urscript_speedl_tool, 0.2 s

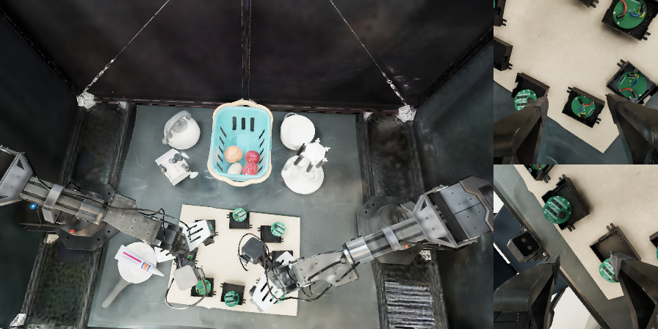R 42 843 -33, -38 91 -15, 60 37 71, 50. L -114 825 69, 35 93 -9, -87 29 -41, 57. Camera 959, 1 94 34, 100 -1 0

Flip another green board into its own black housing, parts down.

speedl(in_tool([0.024, -0.064, 0.066, -0.31, -0.18, 0.01]), a=5) # right
rq_move(58) # right
speedl(in_tool([-0.088, -0.077, -0.073, 0.44, 0.13, 0.21]), a=5) # left
rq_move(23) # left
